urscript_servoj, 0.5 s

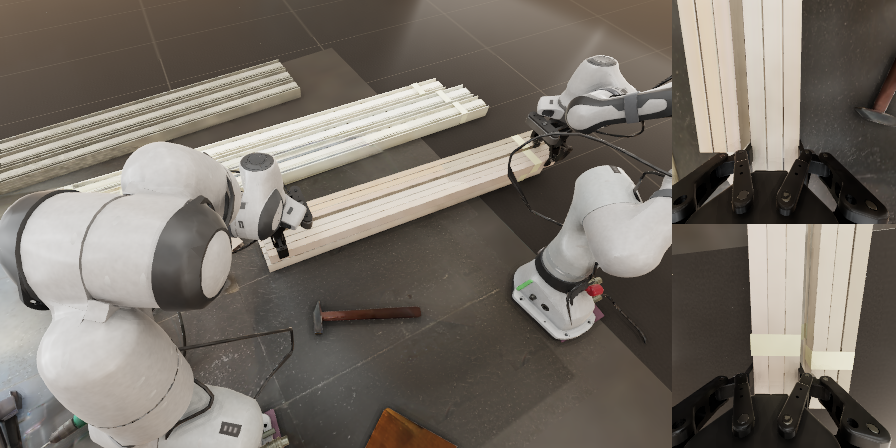R joints 58 -39 -101 -141 -58 133 -88, 356 -734 83, 0 0 -100, 100 -3 0, 64. L joints -33 8 -1 -143 0 152 58, 392 185 81, 0 -1 -100, -100 4 0, 64. Camera -158 260 979, 51 -23 -83, -42 -91 0
servoj([1.0122, -0.6729, -1.7616, -2.4694, -1.0059, 2.3220, -1.5281]) # right
rq_move(71) # right
servoj([-0.5807, 0.1413, -0.0114, -2.5003, 0.0019, 2.6474, 1.0050]) # left
rq_move(70) # left

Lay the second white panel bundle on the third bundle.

servoj([1.0415, -0.6768, -1.7992, -2.4651, -1.0243, 2.3343, -1.5152]) # right
rq_move(185) # right
servoj([-0.5854, 0.1623, -0.0065, -2.4996, 0.0039, 2.6640, 1.0007]) # left
rq_move(187) # left
